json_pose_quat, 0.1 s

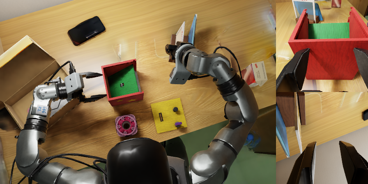R 364 -138 164, 53 18 -83, 13 95 29, 28. L 294 97 119, 7 -96 -28, -100 -7 0, 59. Camera 97 10 942, 19 -3 -98, -15 -99 0
{"right": {"position": [0.364, -0.138, 0.164], "rotation": [0.265, 0.101, 0.951, 0.125], "gripper": 0.028}, "left": {"position": [0.294, 0.097, 0.119], "rotation": [0.408, 0.585, -0.545, 0.440], "gripper": 0.059}}

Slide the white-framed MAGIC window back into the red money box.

{"right": {"position": [0.373, -0.152, 0.163], "rotation": [0.278, 0.118, 0.948, 0.096], "gripper": 0.029}, "left": {"gripper": 0.060}}
